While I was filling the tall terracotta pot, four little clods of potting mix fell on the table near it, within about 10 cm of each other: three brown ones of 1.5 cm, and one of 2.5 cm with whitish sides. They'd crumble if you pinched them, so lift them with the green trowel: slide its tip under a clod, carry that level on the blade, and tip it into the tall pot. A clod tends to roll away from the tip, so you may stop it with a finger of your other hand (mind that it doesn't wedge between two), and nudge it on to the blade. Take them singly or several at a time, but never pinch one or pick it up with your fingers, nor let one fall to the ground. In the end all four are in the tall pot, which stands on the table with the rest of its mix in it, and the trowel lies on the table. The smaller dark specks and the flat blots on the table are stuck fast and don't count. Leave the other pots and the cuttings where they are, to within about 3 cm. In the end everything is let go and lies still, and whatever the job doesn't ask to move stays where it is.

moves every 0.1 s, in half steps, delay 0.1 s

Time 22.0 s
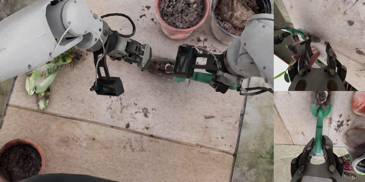C578 R548742309486599498522505597023e588638247 L507749319563577492424563517044e419662275

R502500510 L499502513500498500500
R502500508501500496490 L501506510
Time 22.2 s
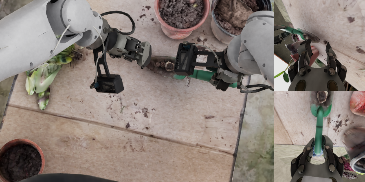C578 R549742310486599498522505597023e587638247 L506749320563577492424563517044e420662276

R502500508499500494490 L502508510
R500500508 L502510508
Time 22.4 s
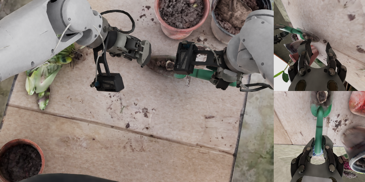C578 R549742311487599498522505597023e586638248 L506750321563577493424563517044e421662276

R503502505 L499506504
hold
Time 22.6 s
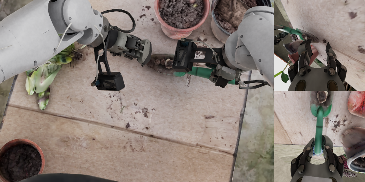C578 R548742312488599498522505597023e585638249 L507751322563577493424563517044e423662276

hold
hold
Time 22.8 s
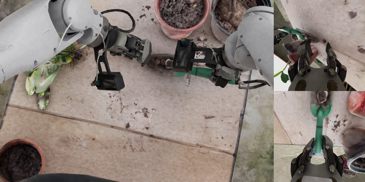C578 R548742312488599497522505597023e585638249 L507751322563577493424563516044e423662276

hold
R500506494499504494490 L502506500500502500500
R495510489498508490490 L502512500500506500500
R485508491499504494490 L506512499
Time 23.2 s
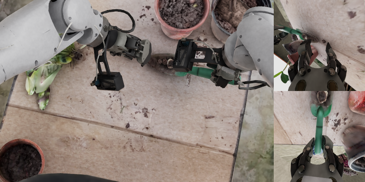C578 R549743311491600497525505597023e584638249 L507751321563577492425564518044e424663276

R483506498 L506508500
R486506502 L506502500
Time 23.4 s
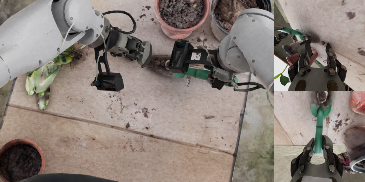C578 R548744311492600497526505596023e583638249 L507753321563577491425563518044e426663276

R486504503
R486504503
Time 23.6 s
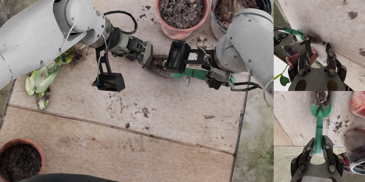C578 R546744311492600497526505596023e582639250 L507753321563577491425563518044e427663276

R485504504 L500498500
R486502503 L500494500
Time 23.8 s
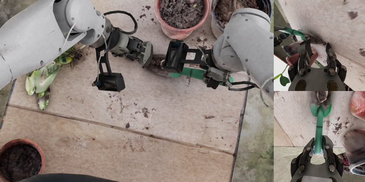C578 R545745311492600497526505596023e581639250 L507753321563577491425563518044e427663276

R486500503 L502490500
R493500504 L499490502
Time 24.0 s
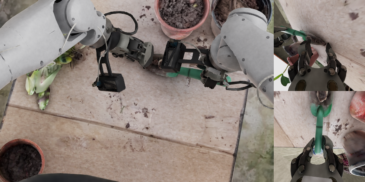C578 R544745312492600497526505596023e580640251 L508752321563577490425564519044e426663276

R495500503 L497488505
L505490503500496500500
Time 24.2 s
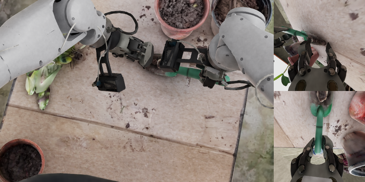C578 R543745312493600497526505596023e580640251 L508752321563577490425563519044e426663276

L513492501
L517494496500494498500
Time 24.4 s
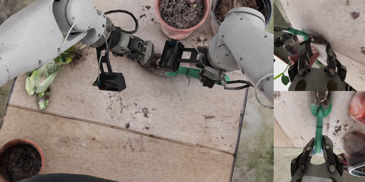C578 R543745312493600497526505596023e580640251 L508751321563577491425563518044e425662276

L519498495500492500500
R500496500 L503490497498500500500
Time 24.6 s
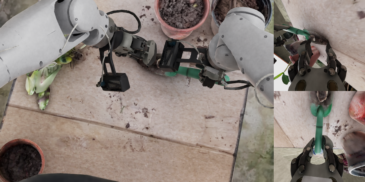C578 R543745312493600497526505596023e580640251 L510750321563577493425563517044e425663276

R502496500501500504490 L486482502498506500500
R502496500504500509490 L474476511
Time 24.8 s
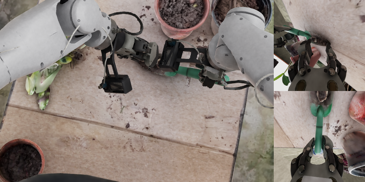C578 R543745312492600497526505596023e580640251 L510750320563577491425563517044e424662276

R506496500505500511490 L468480512502504500500
R508498500502500510490 L473484509
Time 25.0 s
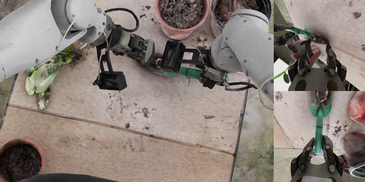C578 R543745312488599498526505597023e582640250 L508747321563577491425563518044e423661276

R506498500 L482488509
R502498500501500504490 L487490505
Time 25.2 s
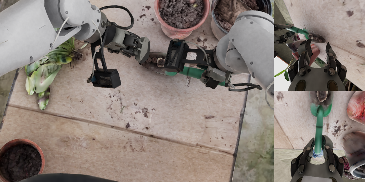C578 R544744312485599499526505597023e583640249 L505746322563577490425563519044e421660277

R501498498 L487490505500502500500
R501498498501500504490 L487490505
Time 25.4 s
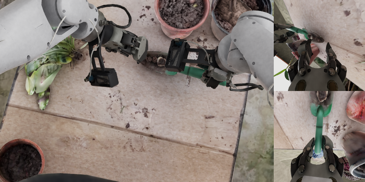C578 R544744312484599499526505597023e584640249 L504746322563577490425563519044e420660277

R500496498 L485492508500502500500
R502496500 L485494506
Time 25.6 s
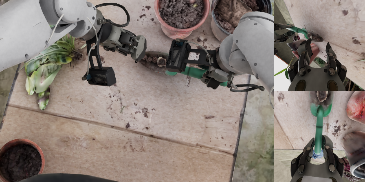C578 R544744312483599500526505596023e585640248 L503745322563577489425563520044e419659277

R502496500503500503490 L485494508
R502496501 L489494505
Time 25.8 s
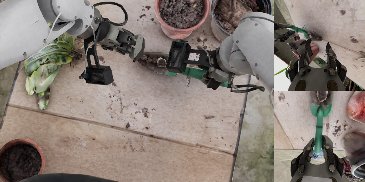C578 R544744311483598500526505597023e585640248 L501745323563577489425563520044e419659277

R502496501e499488502 L495496503
R500496502e495488505
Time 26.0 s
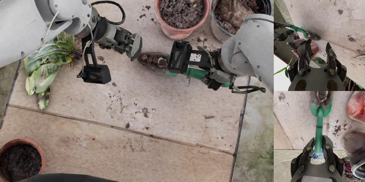C578 R544744311482598501526504596023e586639248 L500744323562577489425563520044e418659277

hold
hold
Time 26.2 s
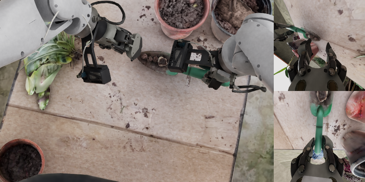C578 R544744312482598501526504597023e586638248 L500744323562577489425563520044e418659277

hold
hold
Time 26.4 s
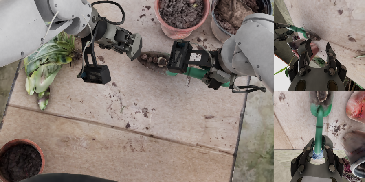C578 R544744312482598501526504597023e586638248 L501744323562577489425563520044e418659277

hold
hold
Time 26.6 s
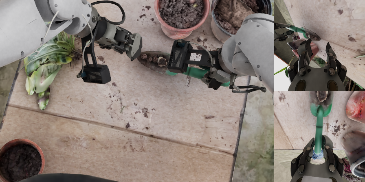C578 R544744312482598501526504597023e586638248 L500744323562577489425563520044e418659277

hold
hold
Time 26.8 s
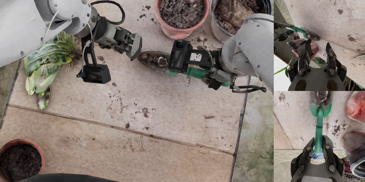C578 R544744312482598501526504597023e586638248 L500744323562577489425563520044e418659277

R498468492501510504490 L468478498
R498434486501520506490 L434458494
R504418491503520505490 L425456499
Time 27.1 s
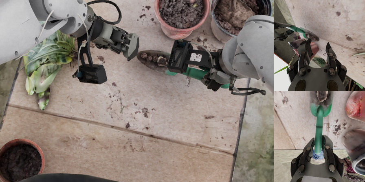C578 R544740310480598502531504595023e588636247 L496741323563577489426564521044e413657277

R505420497503520505490 L439462495
R506438499503516503490 L457472494
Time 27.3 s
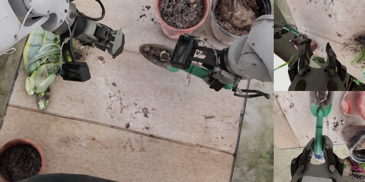C578 R544732309479598504538504592023e593631244 L489737323563577489425563520044e406655275

R510438508503514497490 L453472495
R514432515503516495490e518480483 L447468493
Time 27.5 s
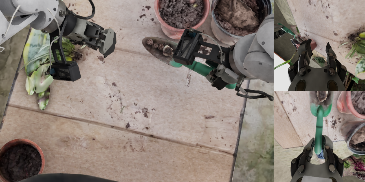C578 R545726309479598506543504590023e596628242 L484734322563577489426564521044e401653274

R508446516503510497490e514490488 L458476498
R517458527504510493490 L485492500
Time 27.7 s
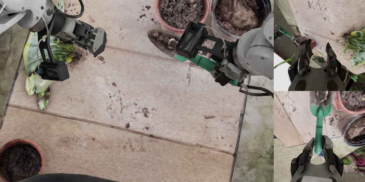C578 R547720310481598508548502588023e597626241 L479731322563577489425563520044e397651273

R528458538502512485490
R520462536503508489490 L503500497
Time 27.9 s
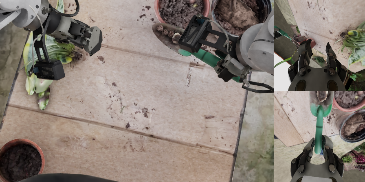C578 R549716312486599509551500586023e597624241 L478730322563577489425563520044e396650272

R521470542506506482490
R529476548506506476490
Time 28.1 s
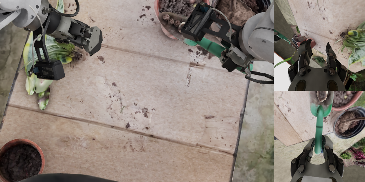C578 R552713316491599511554496584023e595622242 L478730322563577489425563520044e396650272

R518482539506502482490
R516486531507498480490
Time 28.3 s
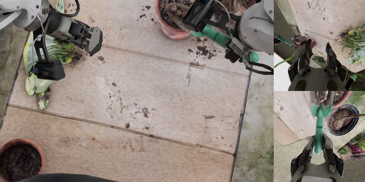C578 R554710321498599513555490583023e592621244 L478730322563577489425563520044e396650272

R521486532508498473490
R510488524506498482490
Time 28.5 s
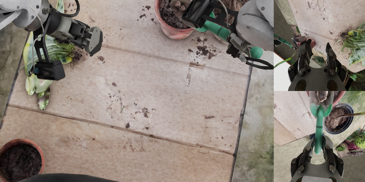C578 R556709324506599515553484583023e590620246 L478730322563577489425563520044e396650272

R503488520507494480490e482500511
R507488519511490470490e477498514
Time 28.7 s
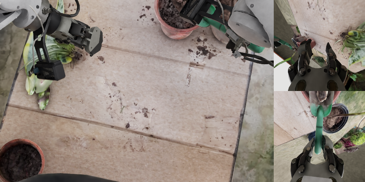C578 R558707326513598518551478583023e587619247 L478730322563577489425563520044e396650272

R494488518512486468490
R493490514510486468490
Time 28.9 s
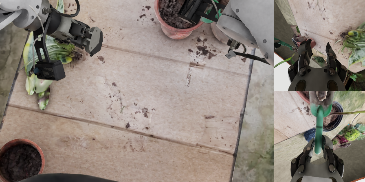C578 R558706328523595523545469584023e585619249 L478730322563577489425563520044e396650272

R496492509505492480490
R498494507506492482490
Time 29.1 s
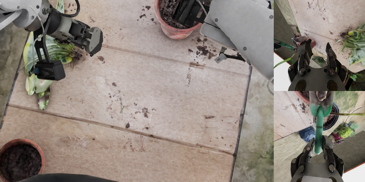C578 R558705330531591527538462584023e582618250 L478730322563577489425563520044e396650272

R503492512511490477490
R498494509510490481490
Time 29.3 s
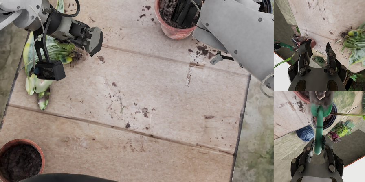C578 R558704331537588530533457584023e580617251 L478730322563577489425563520044e396650272

R498494507511488479490
R500492508516486473490
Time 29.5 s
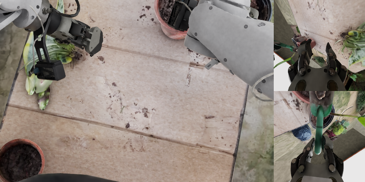C578 R558703332542584535527452583023e579616252 L478730322563577489425563520044e396650272

R495496505518482475490
R496498501521482476490
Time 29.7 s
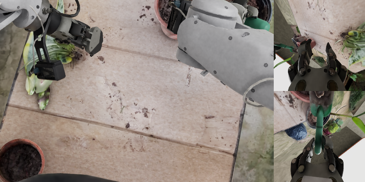C578 R558702333547577543518444581023e577616252 L478730322563577489425563520044e396650272

R500500498523482476490e483484504
R499502496521480476490e479486505
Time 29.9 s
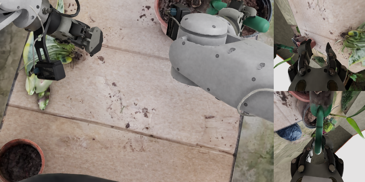C578 R558701333551569552508436576023e576615252 L478730322563577489425563520044e396650272

R498500499521478476490
R498500499521480478490
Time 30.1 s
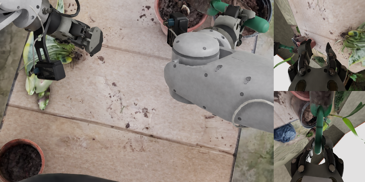C578 R557701334552559561497429571023e574613253 L478730322563577489425563520044e396650272

R499502496511488487490
R499504496503496495490
